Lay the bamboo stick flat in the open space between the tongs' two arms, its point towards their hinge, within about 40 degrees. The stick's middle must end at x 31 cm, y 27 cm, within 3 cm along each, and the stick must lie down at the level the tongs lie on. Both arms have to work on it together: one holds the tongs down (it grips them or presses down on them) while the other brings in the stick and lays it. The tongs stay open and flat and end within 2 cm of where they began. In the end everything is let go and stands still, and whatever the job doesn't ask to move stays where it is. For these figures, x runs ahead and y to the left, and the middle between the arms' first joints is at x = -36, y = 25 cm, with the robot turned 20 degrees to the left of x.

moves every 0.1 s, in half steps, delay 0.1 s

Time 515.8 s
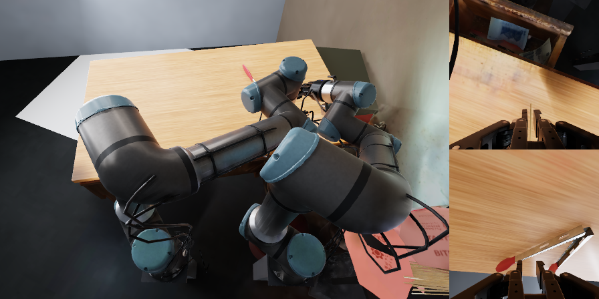C560 R575680429461562569413500451024 L551694382500600500413500450013

L498512499
L498510499
L498510499
L498510499
L498508499
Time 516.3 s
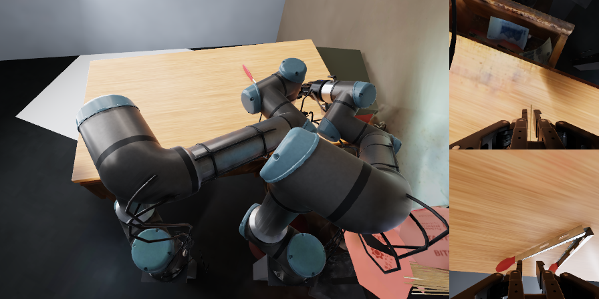C560 R575680429461562569413500451024 L551695382500600500413500450013

L498510499
L497510498
L497508498
L497506498
L498504499
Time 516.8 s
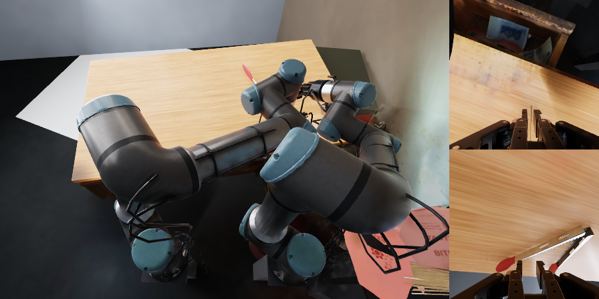C560 R575680429461562569413500451024 L551696382500600500413500450013

L498504499
L498504499
L498504499
L498504499
L498504499
L498504499
L498504499
L498504499
L498504499
L498504499
L498502499
L498500499
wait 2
L498500499499500502487
L498500499499500502487
L498500499499500502487
hold
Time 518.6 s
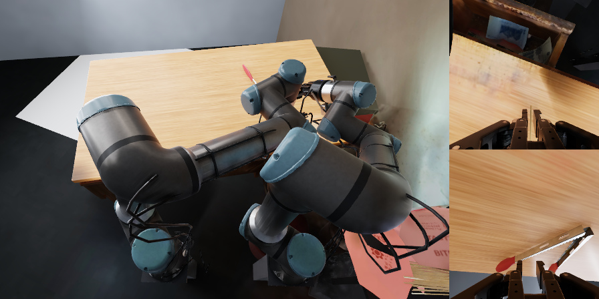C560 R575680429461561569413500451024 L551696382500600500413500450008

L500490500500500500495
L500476500
L499466502
L498456503
L497450505
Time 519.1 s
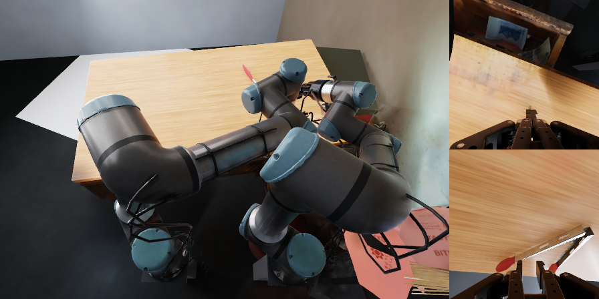C560 R575680429461561569413500451024 L551695382499600500413499450001

L496446507
L496448507
L489460514501496498499
L482470522501492498499
L477480530501484498499
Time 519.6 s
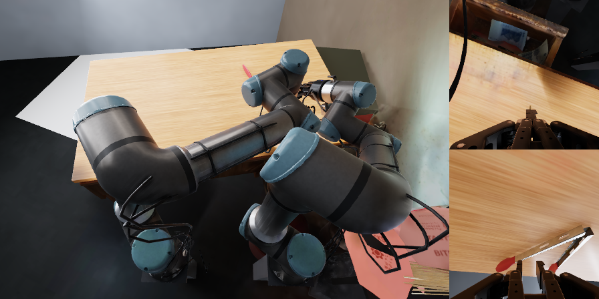C560 R575680429461561569413500451024 L550688383499600500414499450001

L472486534501478498499
L471490536501472498499
L470494538500466500499
L470496538500464500499
L469496539500462500499
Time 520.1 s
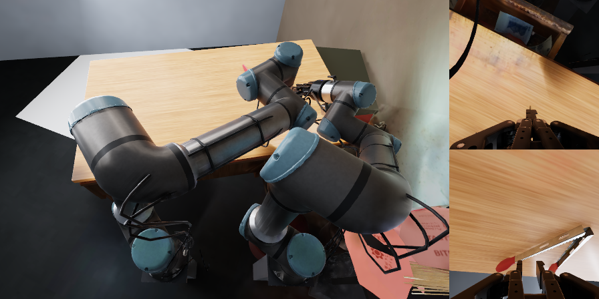C560 R575680429461561569413500451024 L546686387500600500420500440001

L469496539500460500499
L469496539500460500499
L469496539501460498499
L469496539501460498499
R494502501500510500500 L469496539501460498499
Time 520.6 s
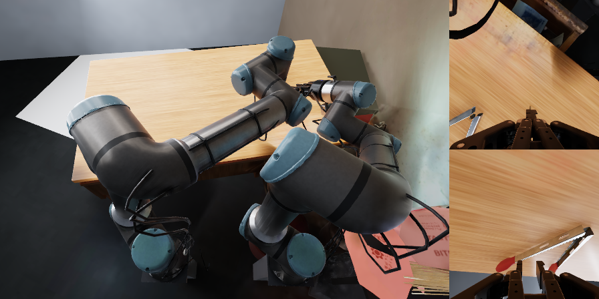C560 R575680429461562569413500451024 L541686393499600500434499425001

R487504502502518501500 L471496539501460498499
R479508504502530501500 L471496539500460500499
R470510503503540502500 L471496539500460500499
R465510504504548500500 L469496539500460500499
R463512503506552501500 L469496539500460500499
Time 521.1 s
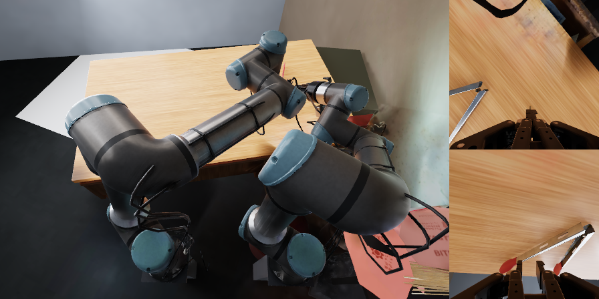C560 R573681429469561573408500460024 L537685399500600500451499413001

R460510504506554501500 L469496539501460498499
R460512504506554501500 L469496539501462498499
R470510503506542501500 L477496530501470498499
R471510501506540501500 L478496529500472500499
R473510502504538500500 L479496527500472500499
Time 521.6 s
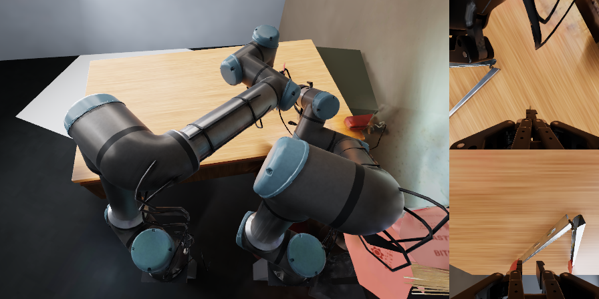C560 R568683430489559580401500486024 L532685404500600500469500405001

R476510501504534500500 L481496523500476500499
R476512501503534502500 L480496525500476500499
R478514501503534502500 L481498523501476498499
R480514502503532502500 L481498523501476498499
R483512501503526499500 L486498519501480498499
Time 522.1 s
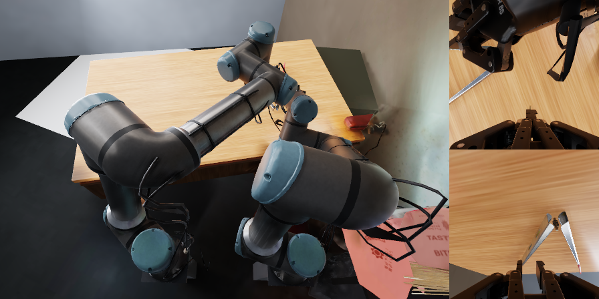C560 R564684430504557582400500504024 L529685407500600499482499402001

R487514502503522499500 L486496519501484498499
R490516501503520499500 L488496519500486500499
R493516500503518499500 L488496519500488500499
R494516501502516501500 L488498516500488500499
R497516501500514500500 L488498516500490500499
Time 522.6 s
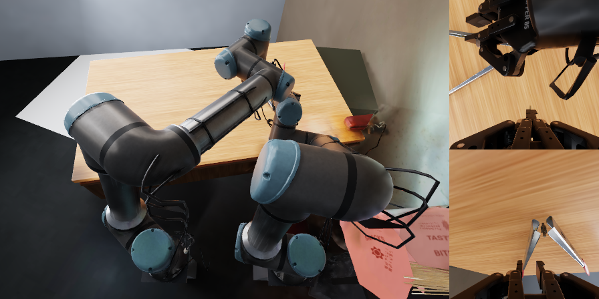C560 R563686430514556582401500516024 L527685410500600499490499400001

R497512501500510500500 L490498513500492500499
R497510501500508500500 L495498509
R499510502 L497498505
R499510502 L498498503
R499510502
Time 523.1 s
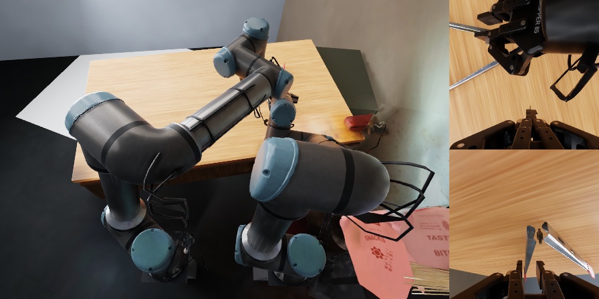C560 R562688430518556581402500522024 L526685412500600499494499400001

R499510502
R499510502
R497510501
R498512499
R498512499
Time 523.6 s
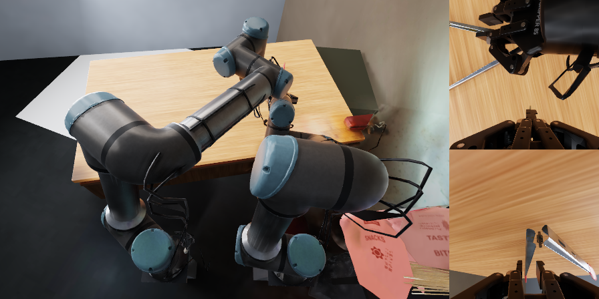C560 R562689431518556581402500522024 L526685412500600499494499400001

R498510499
R498510499
R500510500
R500510500
R500510500
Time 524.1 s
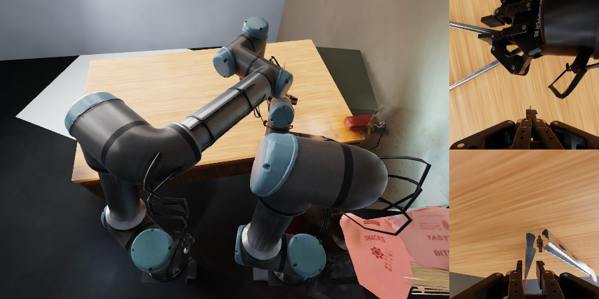C560 R562691430518556581402500522024 L526685412500600499494499400001

R500510500
R500508500500498500476
R498506499500498500476
R500504500500500500476
R500504500
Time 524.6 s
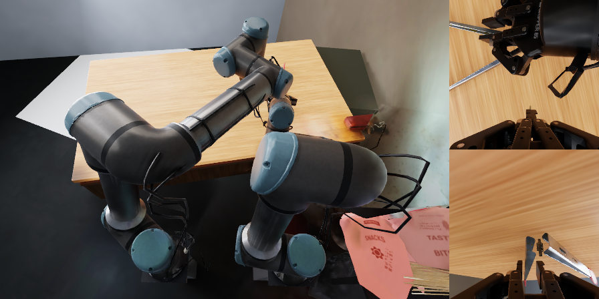C560 R562692430518556581402500522016 L526685412500600499494499400001

R500504500500500500492
R500504500500500500492
R500504500500500500492
hold
hold
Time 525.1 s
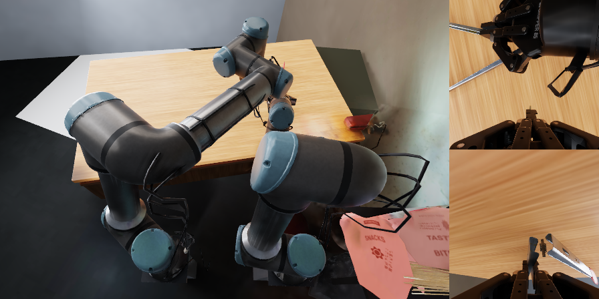C560 R562692431518556581402500522008 L526684412500600499494499400001

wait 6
R501502498 L505500508500492500499
R501500498 L508500514502486501499
R504500498 L514500523502474501499
R507500497 L519502530500466500499
R509500496 L522502537500460500499
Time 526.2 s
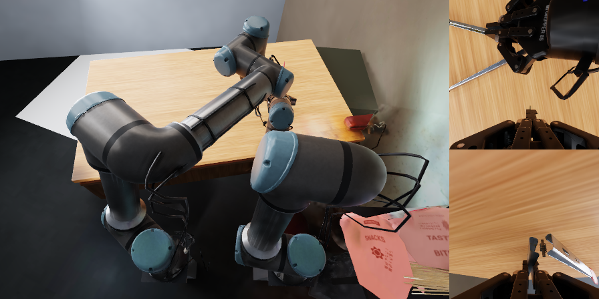C560 R562692431518555581402500522008 L526684413500600500500500400001

R512502496 L524502541500458500499
R513502494 L523502542500456500499
R513502494 L525502544500456500499
R513502494 L525502544500454500499
R512502496 L525502544500454500499
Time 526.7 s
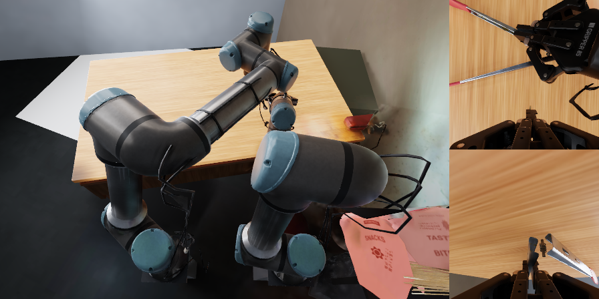C560 R564692430518555581402500522008 L530684419500600500521500402001

R512502496 L523504542500454500499
R509502496 L523504542500454500499
R507500497 L523504542500454500499
R505500496 L523502542500454500499
R504500498 L525502544500454500499
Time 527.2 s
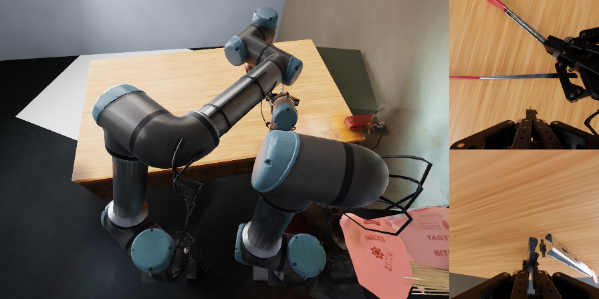C560 R565692430518555581402500522008 L534684425500600500543500410001

L525502544500454500499
L525504544500454500499
L525504544500454500499
L526504542500454500499
L526504542499454502499
